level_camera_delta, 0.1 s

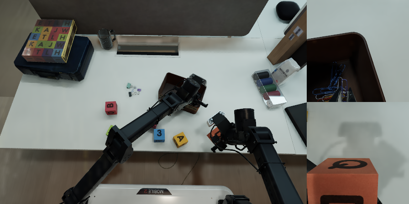R 268 781 205, -20 95 25, 81 1 59, 44. L 197 808 416, 52 69 50, 77 -13 -62, 6. Camera 895, 0 91 42, 100 0 0

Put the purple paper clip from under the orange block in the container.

R500500500500500500495 L499497500500500500513
